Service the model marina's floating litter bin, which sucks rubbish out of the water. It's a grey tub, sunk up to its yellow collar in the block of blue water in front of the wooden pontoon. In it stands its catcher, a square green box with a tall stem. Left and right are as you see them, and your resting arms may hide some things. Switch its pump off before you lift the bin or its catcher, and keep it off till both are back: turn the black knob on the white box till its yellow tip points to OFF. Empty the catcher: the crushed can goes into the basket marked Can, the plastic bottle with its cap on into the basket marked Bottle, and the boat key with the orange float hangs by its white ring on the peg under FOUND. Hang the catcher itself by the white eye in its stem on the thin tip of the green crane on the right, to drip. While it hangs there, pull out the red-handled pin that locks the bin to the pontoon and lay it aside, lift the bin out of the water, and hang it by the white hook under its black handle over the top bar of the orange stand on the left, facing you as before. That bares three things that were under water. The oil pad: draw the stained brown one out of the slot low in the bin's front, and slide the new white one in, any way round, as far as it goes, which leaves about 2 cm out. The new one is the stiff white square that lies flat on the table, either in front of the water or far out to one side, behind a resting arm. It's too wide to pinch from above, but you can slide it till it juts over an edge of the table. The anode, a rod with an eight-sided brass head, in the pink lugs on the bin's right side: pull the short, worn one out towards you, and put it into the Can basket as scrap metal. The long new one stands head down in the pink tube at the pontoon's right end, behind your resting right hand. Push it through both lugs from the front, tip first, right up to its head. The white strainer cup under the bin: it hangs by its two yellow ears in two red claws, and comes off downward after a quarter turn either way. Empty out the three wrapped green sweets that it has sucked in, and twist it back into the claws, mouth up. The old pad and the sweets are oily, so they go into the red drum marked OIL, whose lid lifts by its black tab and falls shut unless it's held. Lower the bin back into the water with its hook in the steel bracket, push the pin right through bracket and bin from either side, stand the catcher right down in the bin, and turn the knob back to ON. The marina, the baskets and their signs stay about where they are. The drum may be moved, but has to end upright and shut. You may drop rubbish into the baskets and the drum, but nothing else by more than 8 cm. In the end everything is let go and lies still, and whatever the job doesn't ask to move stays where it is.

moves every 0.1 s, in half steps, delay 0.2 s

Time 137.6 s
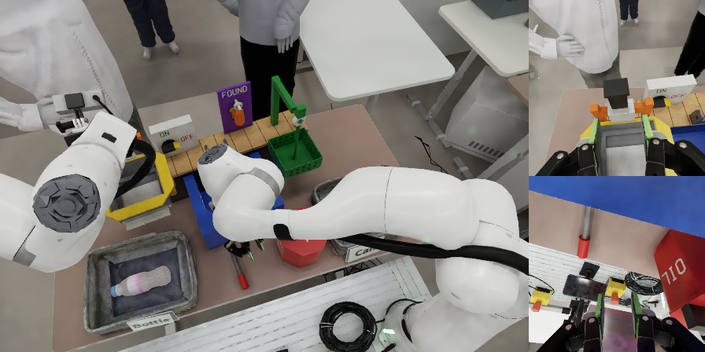C560 R494719310518595474580501560034e589623287 L417639353468558575592500539046e408618191

R460558465531530515500 L505504497
R478538477521518508500 L504502499
R490512499505510504500 L504502499
R495506503 L504502499
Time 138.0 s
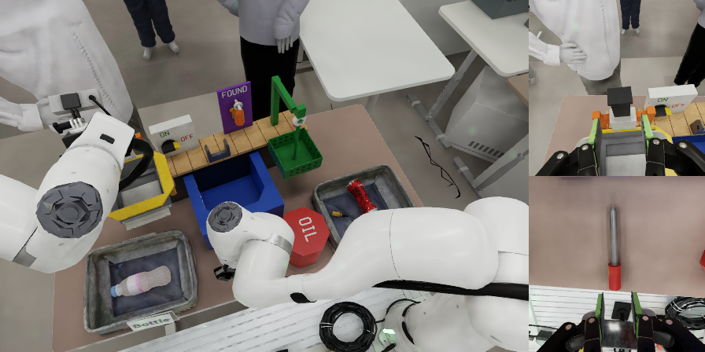C560 R486731301503600494592500540034e592620279 L416638353468557575592500539046e408618191

R499502502 L504502499
L504502499
hold
hold
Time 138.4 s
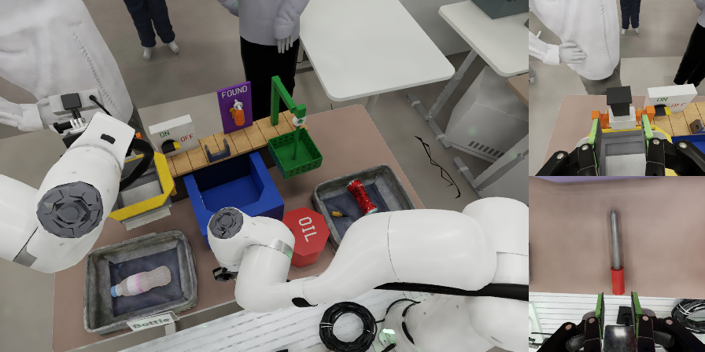C560 R485732301502600494592500539034e592620279 L417639353468558575592500539046e408618191

hold
hold
hold
hold
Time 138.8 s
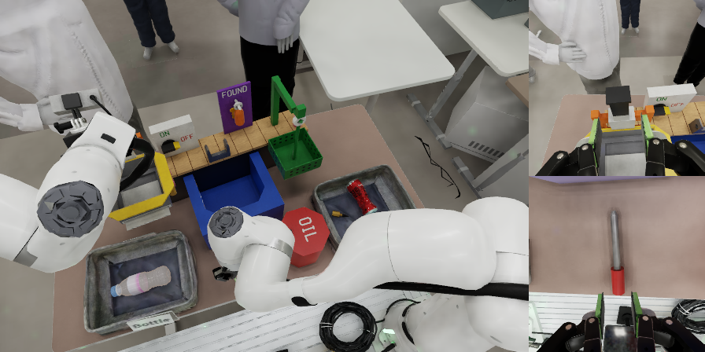C560 R485732301502600494592500539034e591620279 L417639353468558575592500540046e408618192

hold
R501524498 L491512516
R501544498 L487522530
R499550498 L485524535
R498536499 L488516528
R500522500 L491508518
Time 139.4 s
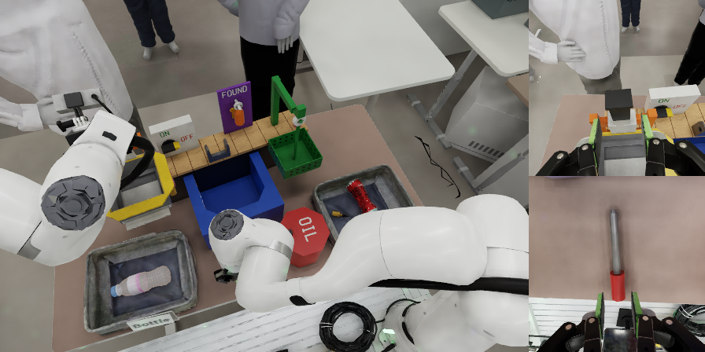C560 R486739301503600492592501539034e590621281 L415643358468558575592500540046e409617194

R500520500 L491508516
R500520500 L494510515
R500516500 L492506512
R500514500 L493504510
